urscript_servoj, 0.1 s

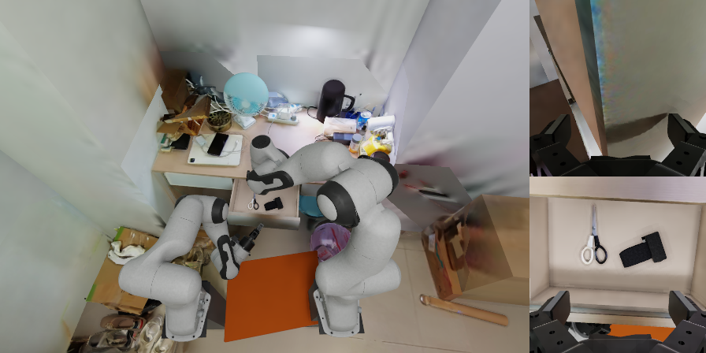R joints 3 13 29 -130 -13 144 1, 466 -14 135, 6 1 -100, -7 -100 -1, 85. L joints -12 95 -6 -108 -136 52 85, 375 -3 -130, 65 -65 40, -47 6 88, 85. Camera -191 -37 1215, 54 1 -84, -2 -100 -2
servoj([0.0546, 0.2310, 0.5059, -2.2685, -0.2323, 2.5145, 0.0138]) # right
rq_move(1) # right
servoj([-0.2141, 1.6658, -0.1072, -1.8890, -2.3686, 0.9026, 1.4801]) # left
rq_move(0) # left

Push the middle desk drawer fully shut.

servoj([0.0567, 0.2379, 0.5049, -2.2629, -0.2361, 2.5165, 0.0171]) # right
servoj([-0.1837, 1.6291, -0.1312, -1.8144, -2.4264, 1.0173, 1.3731]) # left
